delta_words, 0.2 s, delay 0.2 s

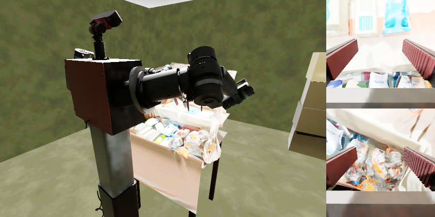R 220 384 1018, 17 96 22, 96 -11 -27, 79. L 149 416 1205, 33 85 42, 73 5 -68, 77. Camera 506, 0 34 94, 100 0 0

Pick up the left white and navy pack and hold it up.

R open 1 L left 108 down 4 near 29 tipaway 2 ccw 2 tipleft 5 close 1
